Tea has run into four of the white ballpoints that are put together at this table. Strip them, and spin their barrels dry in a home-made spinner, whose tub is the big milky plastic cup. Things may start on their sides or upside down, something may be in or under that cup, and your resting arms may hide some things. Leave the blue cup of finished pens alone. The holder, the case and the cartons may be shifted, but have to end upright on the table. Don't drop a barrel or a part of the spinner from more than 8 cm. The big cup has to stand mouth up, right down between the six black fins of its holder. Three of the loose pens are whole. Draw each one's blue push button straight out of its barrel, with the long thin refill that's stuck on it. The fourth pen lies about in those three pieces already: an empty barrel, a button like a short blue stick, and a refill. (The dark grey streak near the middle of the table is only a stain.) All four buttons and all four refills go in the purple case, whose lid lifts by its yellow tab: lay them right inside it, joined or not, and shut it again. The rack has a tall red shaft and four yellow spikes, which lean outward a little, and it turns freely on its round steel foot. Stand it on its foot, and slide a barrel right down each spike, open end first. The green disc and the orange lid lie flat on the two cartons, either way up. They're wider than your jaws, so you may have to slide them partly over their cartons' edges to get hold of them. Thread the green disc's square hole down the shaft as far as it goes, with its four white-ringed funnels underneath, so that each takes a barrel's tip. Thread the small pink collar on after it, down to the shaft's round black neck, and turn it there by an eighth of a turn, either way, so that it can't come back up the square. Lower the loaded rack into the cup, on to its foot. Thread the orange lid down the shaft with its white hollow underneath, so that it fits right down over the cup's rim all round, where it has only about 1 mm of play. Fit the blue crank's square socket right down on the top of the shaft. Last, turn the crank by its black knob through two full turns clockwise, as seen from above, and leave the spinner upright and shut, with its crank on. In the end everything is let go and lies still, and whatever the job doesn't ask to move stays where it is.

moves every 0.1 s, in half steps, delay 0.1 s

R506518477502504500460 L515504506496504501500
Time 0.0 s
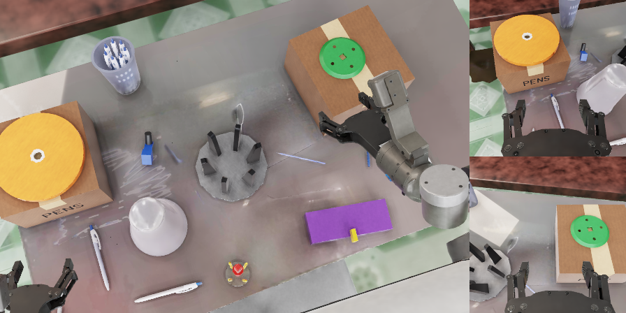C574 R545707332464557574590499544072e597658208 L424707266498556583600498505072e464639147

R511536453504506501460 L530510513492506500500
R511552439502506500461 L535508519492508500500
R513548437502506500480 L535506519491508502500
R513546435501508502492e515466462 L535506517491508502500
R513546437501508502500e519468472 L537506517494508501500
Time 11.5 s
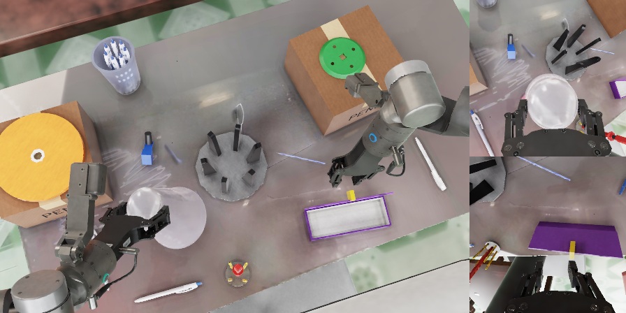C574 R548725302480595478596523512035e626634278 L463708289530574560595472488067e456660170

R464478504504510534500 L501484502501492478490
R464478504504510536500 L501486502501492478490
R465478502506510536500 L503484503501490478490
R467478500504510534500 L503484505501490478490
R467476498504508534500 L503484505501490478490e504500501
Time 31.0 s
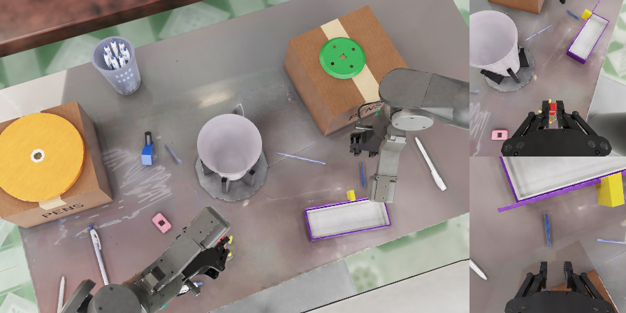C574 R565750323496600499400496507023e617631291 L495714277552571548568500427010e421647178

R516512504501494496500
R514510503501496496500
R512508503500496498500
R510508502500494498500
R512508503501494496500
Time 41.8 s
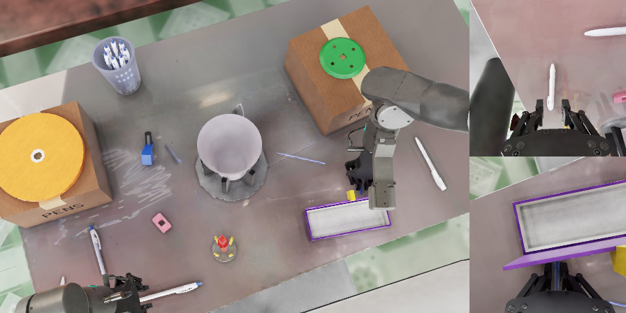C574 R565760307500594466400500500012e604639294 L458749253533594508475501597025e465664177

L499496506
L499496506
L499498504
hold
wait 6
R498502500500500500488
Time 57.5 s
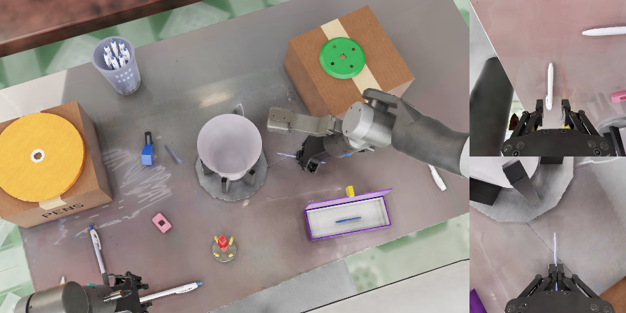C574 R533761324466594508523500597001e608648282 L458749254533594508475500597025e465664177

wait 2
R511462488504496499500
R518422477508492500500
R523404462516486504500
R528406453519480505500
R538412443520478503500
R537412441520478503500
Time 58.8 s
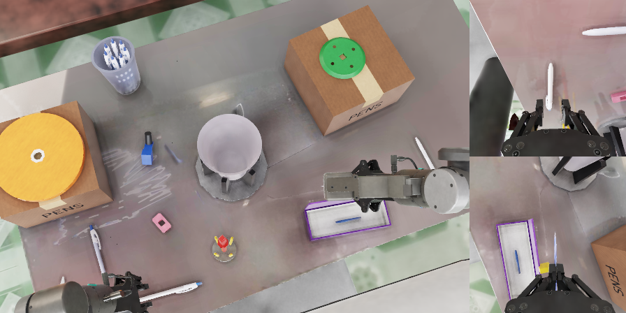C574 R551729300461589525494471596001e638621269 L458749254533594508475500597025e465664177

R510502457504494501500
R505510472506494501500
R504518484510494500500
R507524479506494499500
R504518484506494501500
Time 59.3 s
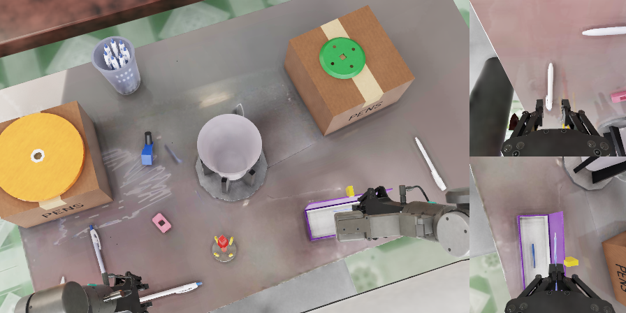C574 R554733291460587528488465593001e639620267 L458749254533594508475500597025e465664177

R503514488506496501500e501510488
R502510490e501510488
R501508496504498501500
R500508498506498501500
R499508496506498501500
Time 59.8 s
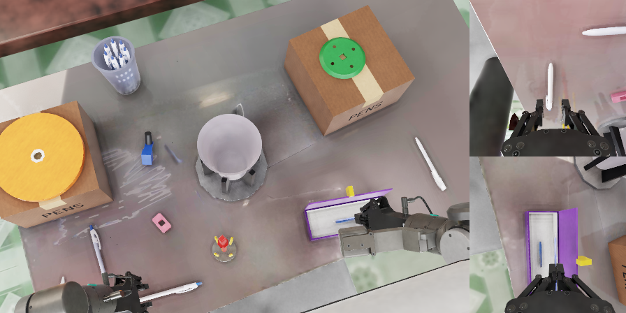C574 R556736288459586530485461591001e639622265 L458749254533594508475500597025e465664177

R499506494
R497502497
R496498501
R494496501
R496496501
R496496501
R495496503
R495496503
R495496503
R495496503
R495496503
R495496503
R495498503
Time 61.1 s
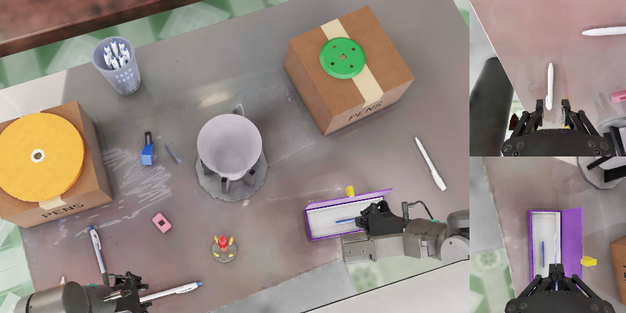C574 R556738287459586531484460590001e639623265 L458749254533594508475500597025e465664177

hold
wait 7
R500526500
R500548500502498500500
R501554496
R504534491
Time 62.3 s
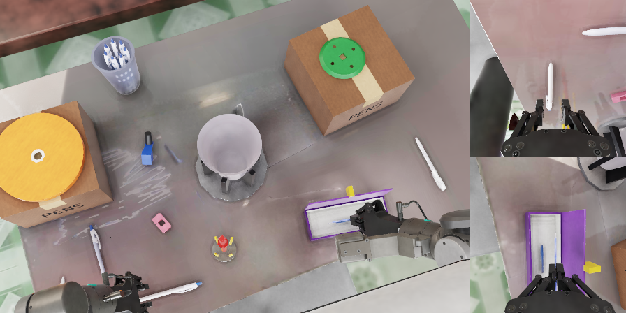C574 R555742288458585532484458589001e638626265 L458749254533594508475500597025e465664177

R501526496
R498528500
R498528500
R498522500
R498518500
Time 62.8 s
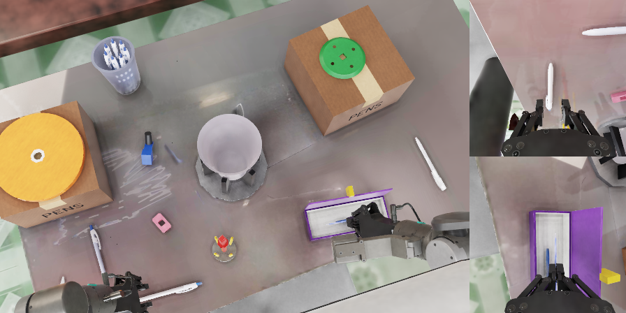C574 R555749288458585532484458589001e635632264 L458749254533594508475500597025e465664177

R498518500
R500516498
R500516498
R500514498
R499510498
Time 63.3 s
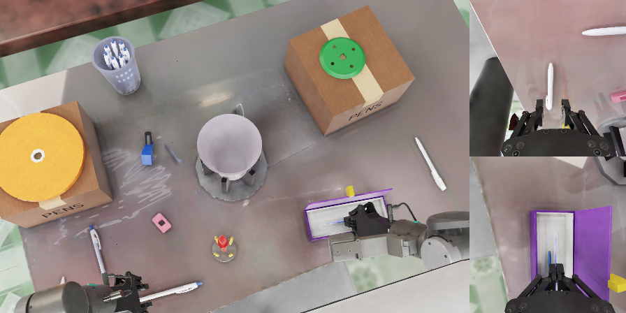C574 R554753289458585532484458590001e633635264 L458749254533594508475500597025e465664177

R499504496
R499502494
R501502494
R501502494
R501502494
R501502494
R501502494
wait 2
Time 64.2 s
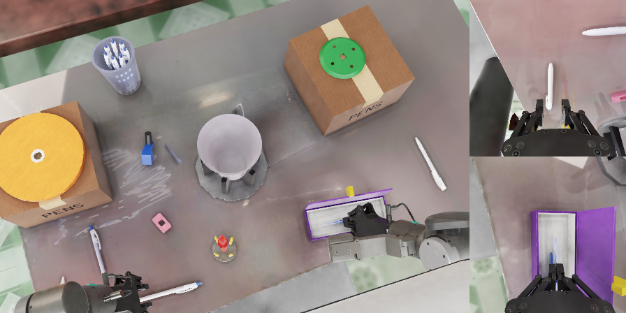C574 R554754289458585532484459590001e633635264 L458749254533594508475500597025e465664177

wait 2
R500500500500500498516 L504530499500500500491
R500500500500500498516 L506560499500500500490
R498498500500500500512 L509554496499500498493e470500503
R500470492 L507528498e464496497
R506440485 L497516495
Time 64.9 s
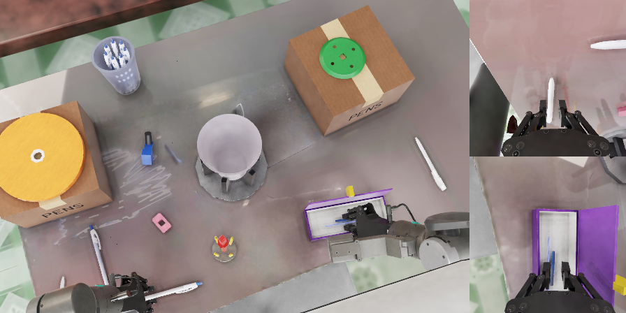C574 R555753289459586532483459590016e633634264 L459757254534594509474500597016e463665178

R508428483 L502512500
R479434493502500511500 L502508500
R454440503504498519500 L502506500e475494494
R447446506504496519500 L502506500e469492493
R450448513506496518500 L497506497
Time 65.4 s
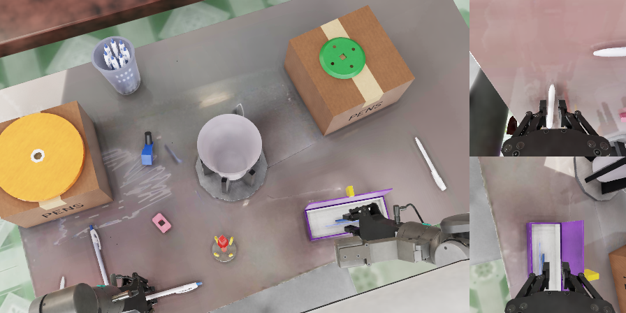C574 R551739286452582532485457589017e638626264 L459759254534594509474500597016e458664178

R444444520507496520500 L500504498
R445446522506496520500
R447446522506496520500 Le477494494
R447444522506496520500 Le472492495
R447444522507496520500 L499502498
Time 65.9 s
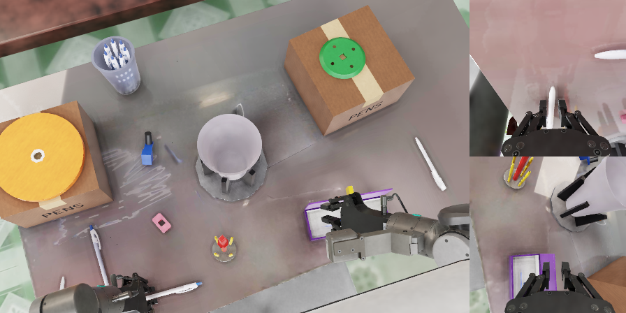C574 R538726289438571532490451587017e638624265 L459760254534594509474500597016e454663177

R447444522507494520500
R447442522505494522500
R447442522506496520500 Le480494497
R448442520506496520500 Le478494497
R446440518505496522500 L499502498
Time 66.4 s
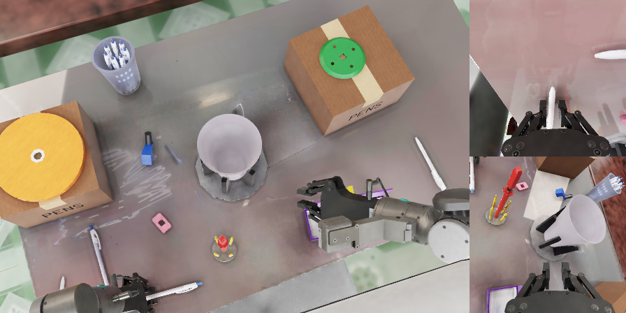C574 R525713293425558532494446584017e638624266 L459760254534594509474500597016e451663177

R452446519506496520500e495514495
R468464515503498513500e498512493
R475472510502500509500
R475470509502498509500
R475468509504498511500 Le486494497
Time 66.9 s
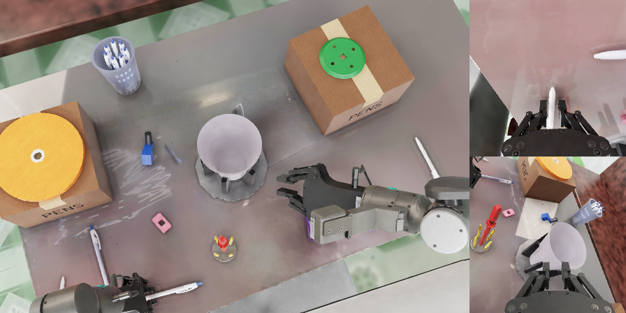C574 R516703296418548531499444583017e637626266 L459760254534594509475500597015e450662177

R479474511504498509500 Le486494497
R484480508502500507500
R487482509
R488484507501500504500
R488484507501498506500
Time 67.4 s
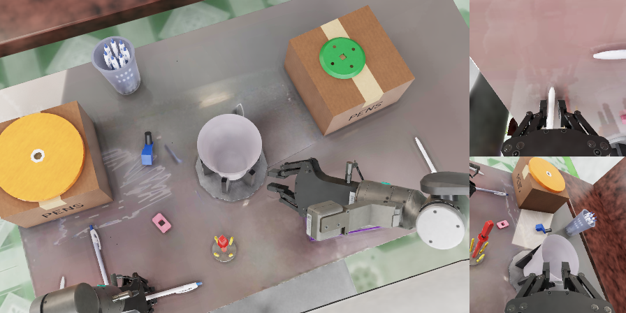C574 R512699297415542531501442582017e636627266 L459760254534594509475500597015e448662177

R490486508
R492488508503500503500
R490488506
R493490504
R495494505
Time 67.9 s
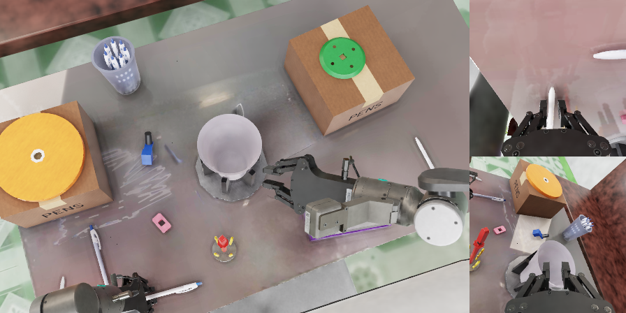C574 R511697298414540530502442581017e636628267 L459760254534594509475500597015e448662177

R497496503
R499496504
R499496504
R499496504
R499496504
R499496504
R499496504
R499496504
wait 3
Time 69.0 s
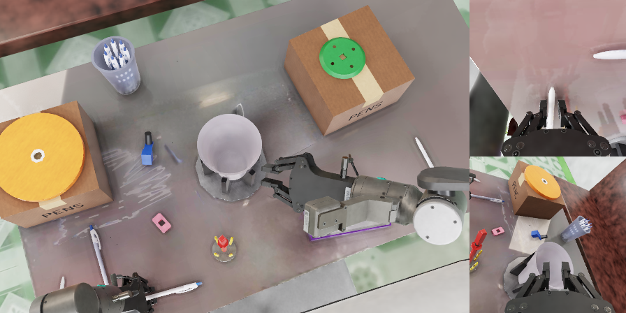C574 R510696298413539531502441581017e636628267 L459760254534594509475500597015e448662177

hold
L499502498
L499504498
L499504498
L499504498
L499504496
L499504496
L499504496
L499504496
L499504496
L499504496
L499504496
L499504496
L499504496
L499504496
L499504496
L499504496500500502485
L499504496500500502485
L501502496500500500491
L501502496500500500491
L501502496500500500491
L501502496
L501502496
L500466500501500502491
L497428503505500503491
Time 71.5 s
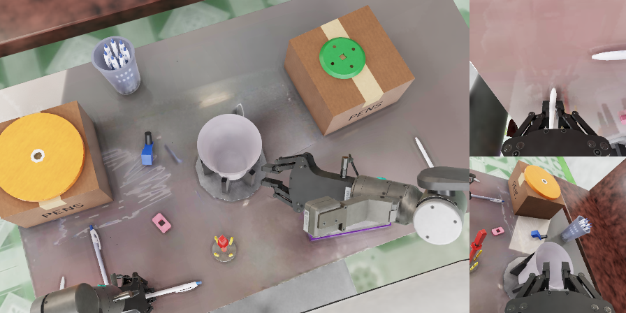C574 R510696298413539531502441581017e636628267 L459759254533594509474500597009e448661176

L492432525520504509491
L489458536531506516491
L493472537533506516491
L496470536533504516491
L494468535533504516491
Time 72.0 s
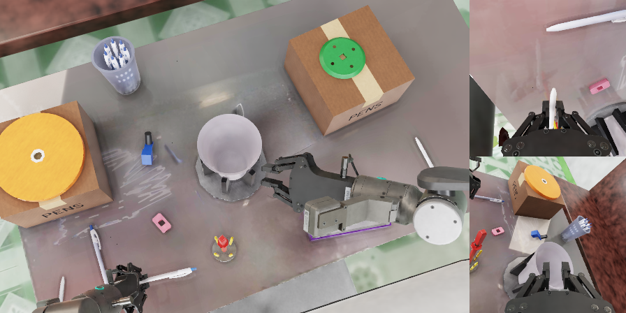C574 R510696298413539531502441581017e636628267 L457748262523593529479476595009e449657168

L498466534533506516491
L498466534533506516491
L502466535533506516491
L505464532531506516491
L509462533532508514491
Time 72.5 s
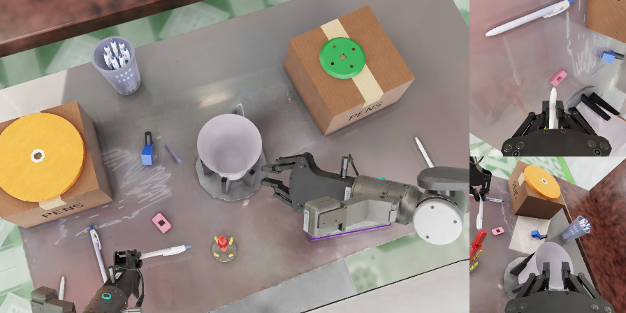C574 R510696298413539531502441581017e636628267 L455739272510583555489445583009e451652161

L513460532534508514491
L516460528534508514491
L521462525532506514491
L523462526532506514491
L525460523532508514491
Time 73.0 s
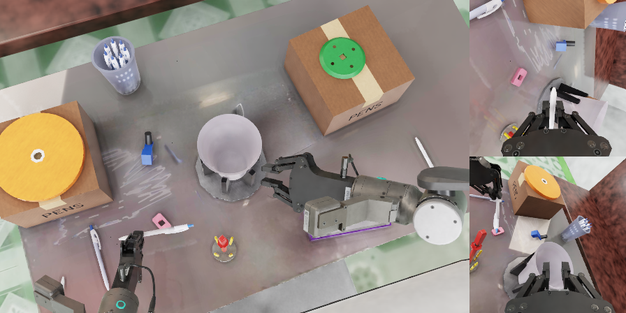C574 R510696298413539531502441581017e636628267 L457728281504563578504422563009e453650158

L526458521532508514491
L528458519532508514491
L531458518532510514491
L531458516532510514491
L529456517532510514491e518508504
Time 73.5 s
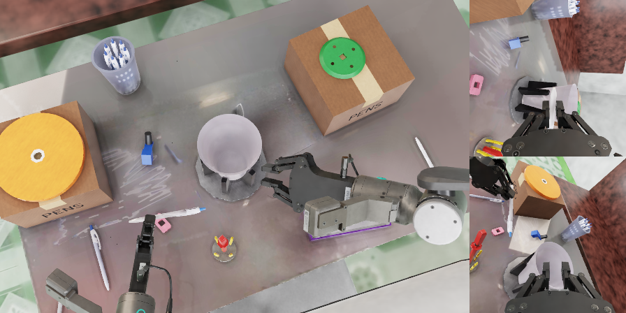C574 R510696298413539531502441581017e636628267 L464717287504537593520409536009e455649157

L529454517532508514491e519512507
L527454517534508514491
L529454517533510516491
L529454517531510516491
L529452517532508514491
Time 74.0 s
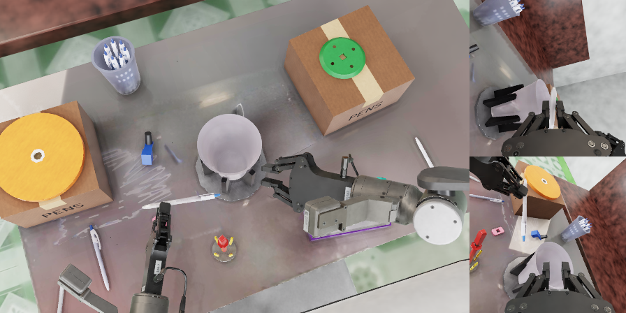C574 R510696298413539531502441581017e636628267 L471705291510509599535407505009e457652160

L529452517534508514491
L529452517533510516491
L527452517533510516491
L527452515534510514491
L527452515534510514491
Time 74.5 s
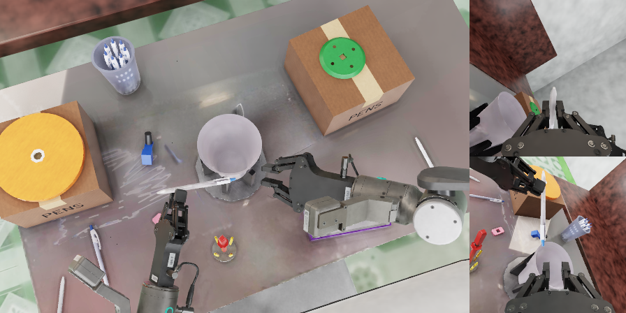C574 R510696298413539531502441581017e636628267 L479692294519481596547416474009e458657165

L516472512519504509491
L504490507
hold
hold
hold
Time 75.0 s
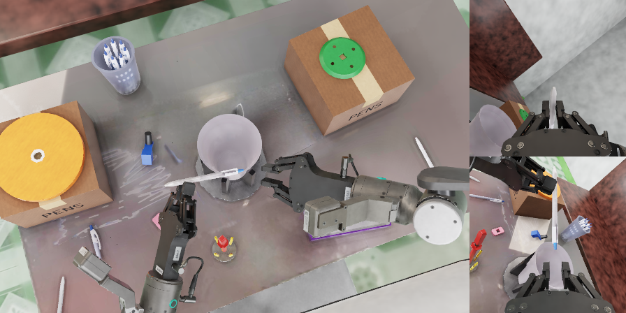C574 R510696298413539531502441581017e636628267 L482688295523472593550421464009e458660169

R485506505
R473512508
R471510510
R477510509
R480508506
R485506505
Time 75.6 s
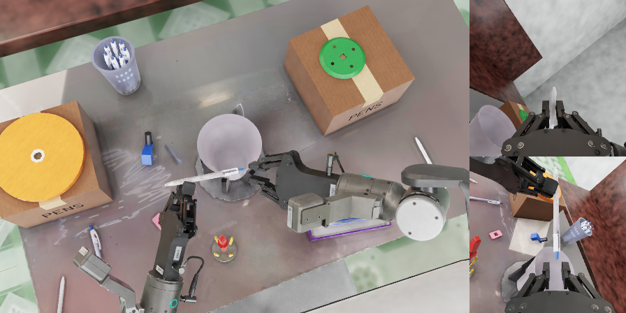C574 R505698300413540531502441581017e632633268 L482687295523472593550421464009e458660169

R486506505
R486506505
R487506503
R489506504
R494506501
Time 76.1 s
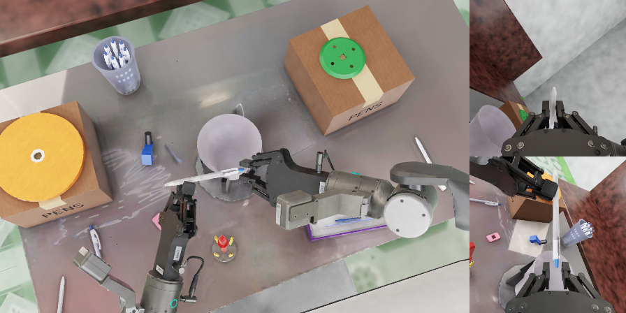C574 R501699301413539531502441581017e630637269 L482687295523472593550421464009e458660169

R498504500
hold
hold
R500502498500500502483
R499502498500500502483
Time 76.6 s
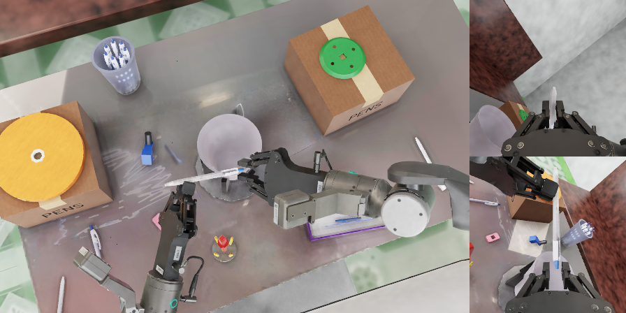C574 R501699302413539531502441581013e630637269 L482687295523472593550421464009e458660169

R500502498500500500491
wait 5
R504502499 L496498499
R506504499 L492498498
R518510504 L481492495
R527516508 L469486493
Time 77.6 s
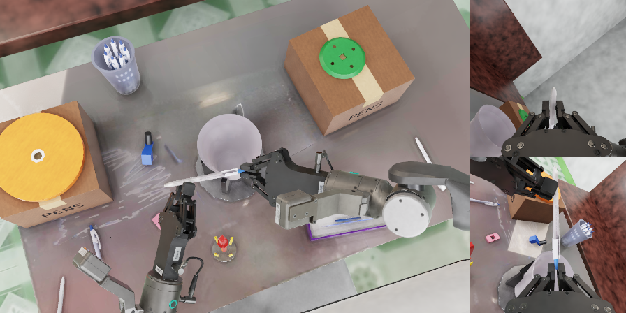C574 R501699301413539531502441581004e630637269 L482687295523472593550421464009e458659169

R544524515 L456480487
R553528519 L445474483
R560532523 L439472479
R560530525 L444472478
R562534509496502491496 L462490485502508511491
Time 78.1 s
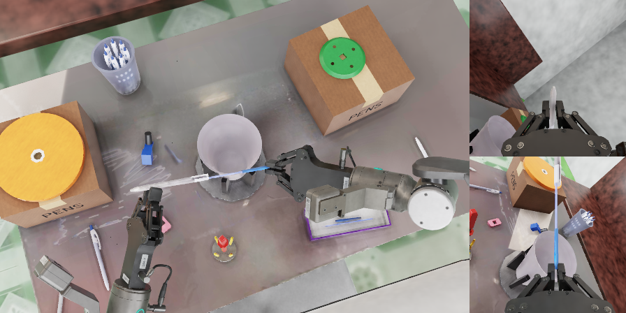C574 R513705305413539530502441581004e634632268 L469681292523472593550421464009e451655165

R563538493494502484496 L480510489506516520491
R549530485493500486496 L487516495504516519491
R549530483493502486496 L494518501504516519491
R556532482492502484496 L502518500505518522491
R552530482492502484496 L502518500504516517491
